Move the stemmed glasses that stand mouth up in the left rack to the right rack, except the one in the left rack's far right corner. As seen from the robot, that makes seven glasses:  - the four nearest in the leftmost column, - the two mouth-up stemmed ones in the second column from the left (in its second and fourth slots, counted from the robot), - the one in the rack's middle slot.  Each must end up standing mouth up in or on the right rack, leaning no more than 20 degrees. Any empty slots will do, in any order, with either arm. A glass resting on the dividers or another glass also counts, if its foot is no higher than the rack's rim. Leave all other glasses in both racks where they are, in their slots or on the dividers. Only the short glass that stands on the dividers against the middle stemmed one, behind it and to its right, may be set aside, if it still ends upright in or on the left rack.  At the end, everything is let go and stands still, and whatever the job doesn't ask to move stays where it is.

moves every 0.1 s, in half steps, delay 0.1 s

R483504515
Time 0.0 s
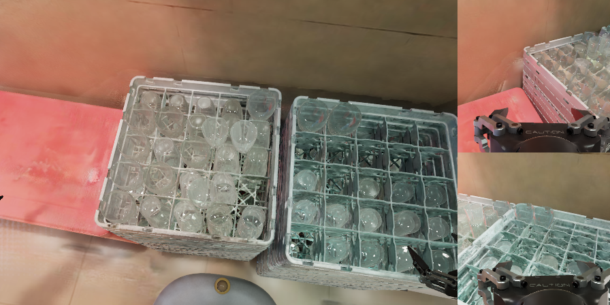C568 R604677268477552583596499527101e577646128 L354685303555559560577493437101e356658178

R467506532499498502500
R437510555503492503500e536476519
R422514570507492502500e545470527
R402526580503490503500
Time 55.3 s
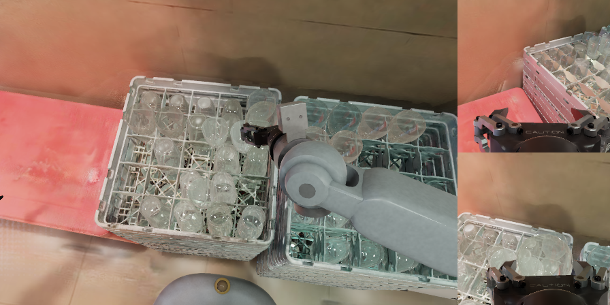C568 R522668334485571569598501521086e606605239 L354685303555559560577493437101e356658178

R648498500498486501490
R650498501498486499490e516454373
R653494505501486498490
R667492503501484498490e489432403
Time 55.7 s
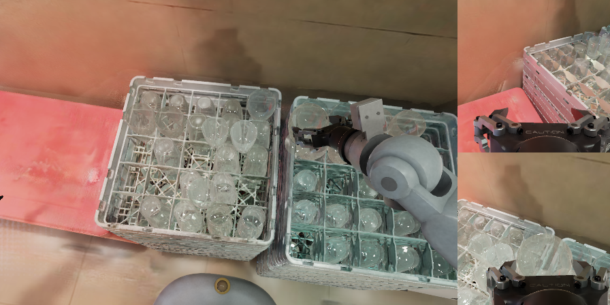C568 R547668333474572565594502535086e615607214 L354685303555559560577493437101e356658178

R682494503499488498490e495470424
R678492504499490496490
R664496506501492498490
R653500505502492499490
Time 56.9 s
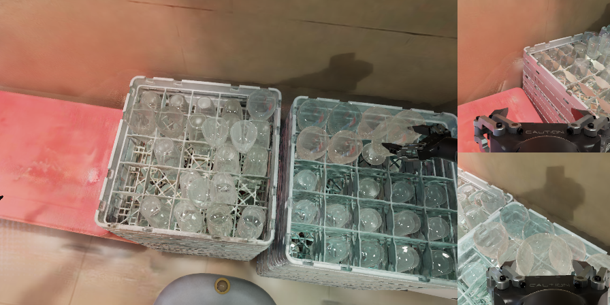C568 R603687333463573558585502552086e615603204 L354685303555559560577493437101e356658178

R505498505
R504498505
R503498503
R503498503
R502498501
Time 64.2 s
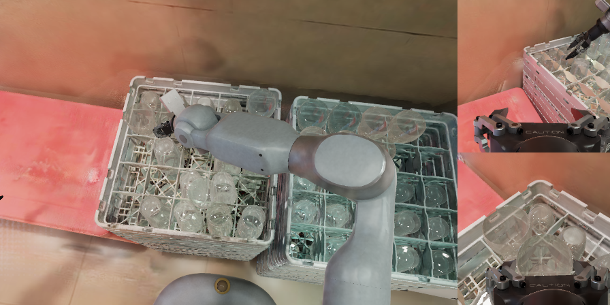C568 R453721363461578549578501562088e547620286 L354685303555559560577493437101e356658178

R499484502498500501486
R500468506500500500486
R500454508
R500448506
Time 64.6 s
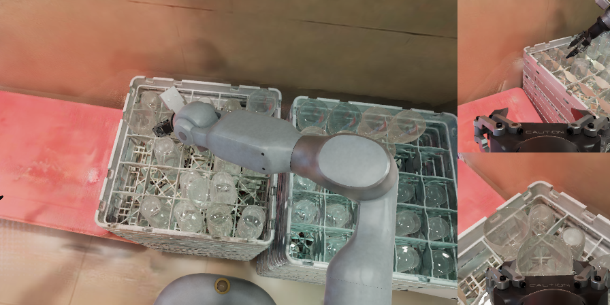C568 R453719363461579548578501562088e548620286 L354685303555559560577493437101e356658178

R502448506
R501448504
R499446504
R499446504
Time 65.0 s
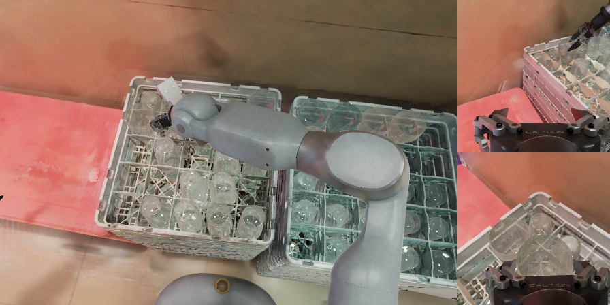C568 R453710363461579548578501562088e550615285 L354685303555559560577493437101e356658178

R499444504
R502444506
R500432508
R501420510
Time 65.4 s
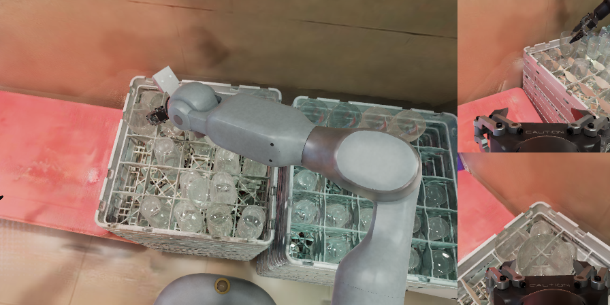C568 R453700363461579547578501562088e551609283 L354685303555559560577493437101e356658178

R500392515
R503372518e495424474
R536368511e520412461
R570380497
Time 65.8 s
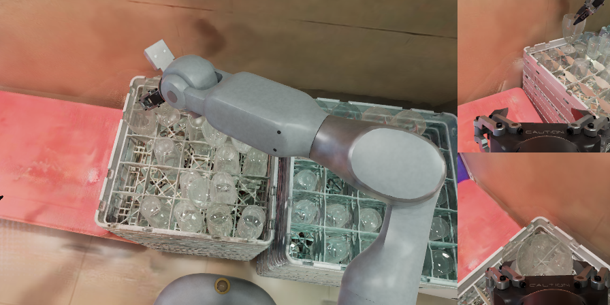C568 R454680364460579547578502562088e553599279 L354685303555559560577493437101e356658178

R609432475502504499490
R626470460e597452431
R633494456e593458424
R636496466501502498490
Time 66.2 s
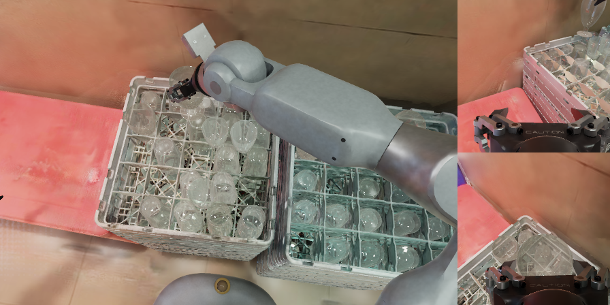C568 R476668359461578548579502561088e568587267 L354685303555559560577493437101e356658178

R638496474
R636498472500502500490e578488422
R636496472500504500490e566482417
R639492475
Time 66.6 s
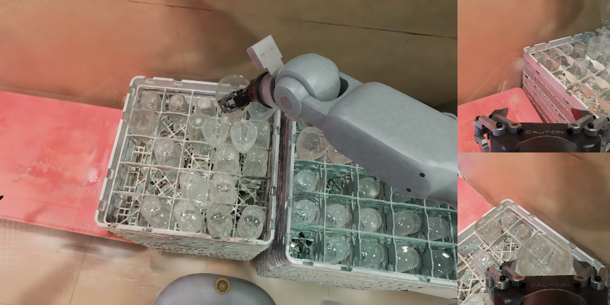C568 R504668353462578549580502560088e586585251 L354685303555559560577493437101e356658178

R637494476502504499490
R634496475e556508418
R634496475502504499490e546502419
R639494477
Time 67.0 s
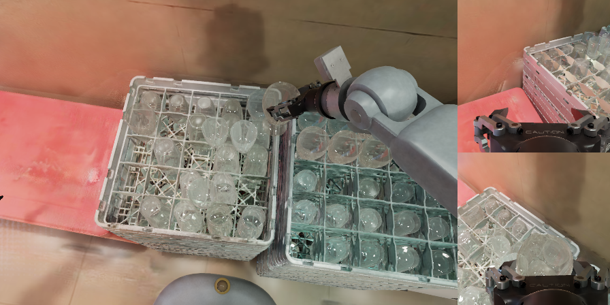C568 R533668348463578550581502558088e599586235 L354685303555559560577493437101e356658178

R639494477502504499490
R640494479500506500490
R640492481502506499490e520508438
R641492483502506499490e513500444
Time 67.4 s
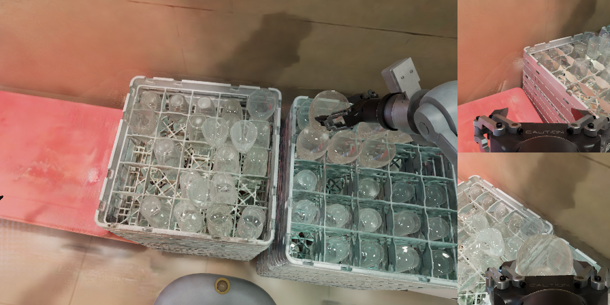C568 R560669342464579550582502557088e607591220 L354685303555559560577493437101e356658178

R645492482502506499490
R645492482502506499490
R645492482502506499490e506504469
R645492482502506499490e500496479
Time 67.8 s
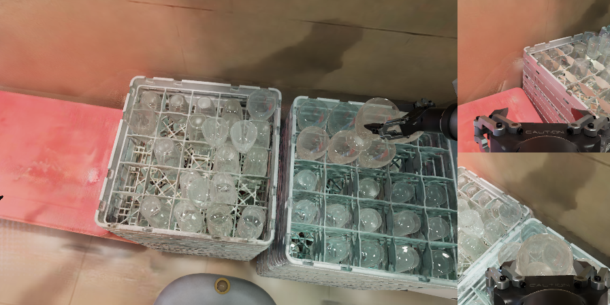C568 R588668336464579550583502555088e610592211 L354685303555559560577493437101e356658178

R650496480501506498490
R646500480502506499490
R626528477502506499490
R605556475501506498490
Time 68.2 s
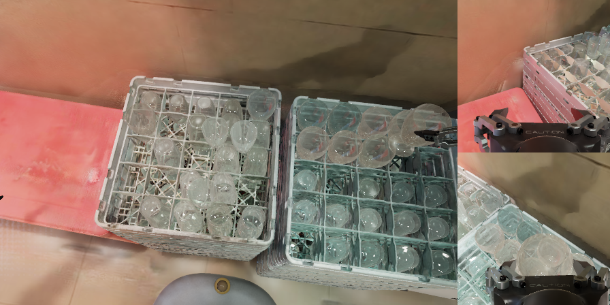C568 R616669332465578552584501554088e611594208 L354685303555559560577493437101e356658178

R555574482
R521578494
R502562508
R500546515
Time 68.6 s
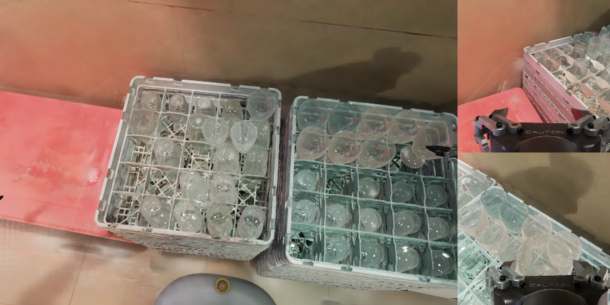C568 R626683328467579552585501553088e613599209 L354685303555559560577493437101e356658178

R502518514
R503502510
R502496508
R502496506
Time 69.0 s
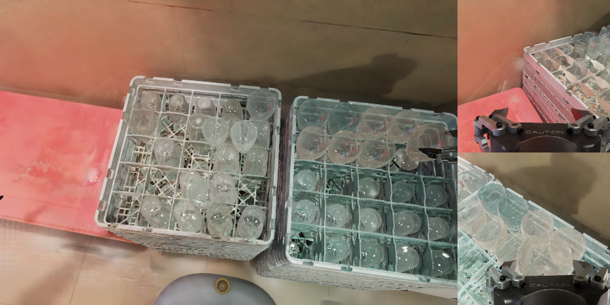C568 R626688329466579552585502553088e613600212 L354685303555559560577493437101e356658178

R504496505
R502496506
hold
hold
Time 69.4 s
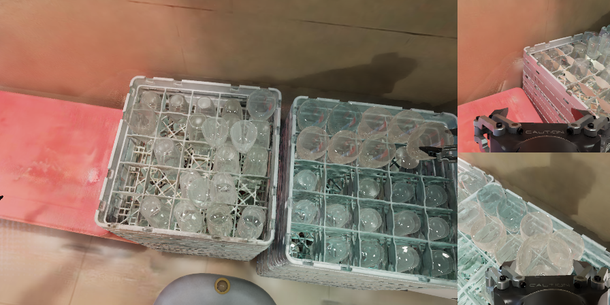C568 R626687330467578552585501552088e613601212 L354685303555559560577493437101e356658178

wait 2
R501516496
R500530492
R497542490
R496546495
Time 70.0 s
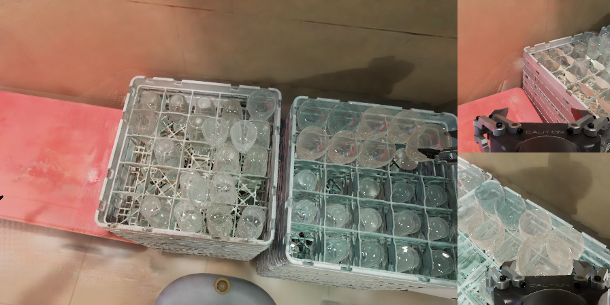C568 R627691330467578553585500552088e614602212 L354685303555559560577493437101e356658178

R497548497
R497548497
R498550499
R498550499
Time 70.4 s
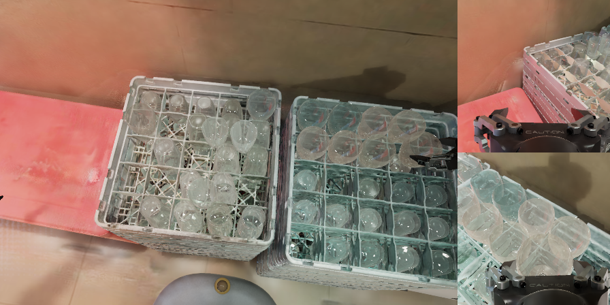C568 R626700329467578553585501552088e614605213 L354685303555559560577493437101e356658178

R502548499
R501544502
R502534506
R500526508
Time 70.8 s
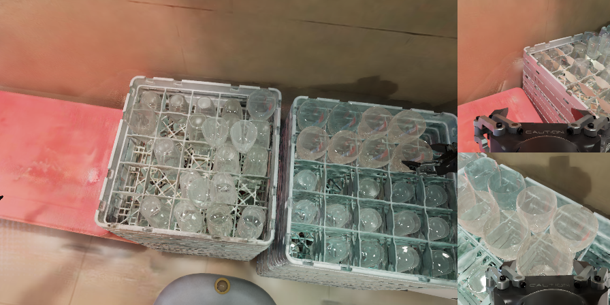C568 R626710329467578553585501552088e615607217 L354685303555559560577493437101e356658178

R502514506
R501504502
hold
hold
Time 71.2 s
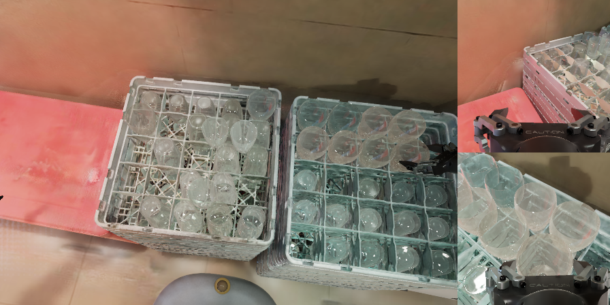C568 R626712330467578552585501552088e614608219 L354685303555559560577493437101e356658178

hold
R500500500500500500514
R500500500500500500514
R500498500500500500511
R500496500
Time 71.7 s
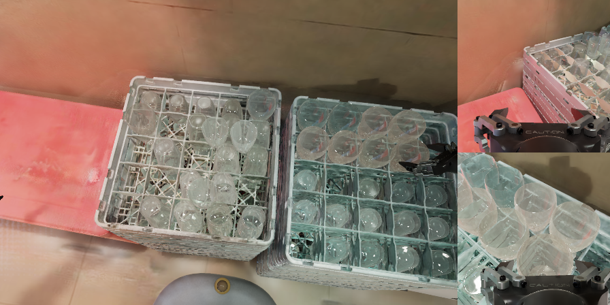C568 R626712330467578553585501552098e614608219 L354685303555559560577493437101e356658178

R500466500
R498436499
R456422506
R415426509501498502500
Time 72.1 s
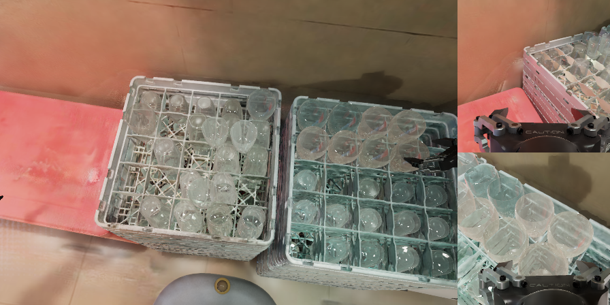C568 R625703331468579553586500552100e614606216 L354685303555559560577493437101e356658178

R373454513503492503500
R357484515505492503500e503504482
R344502513502490506500e503508497
R342500515504490505500
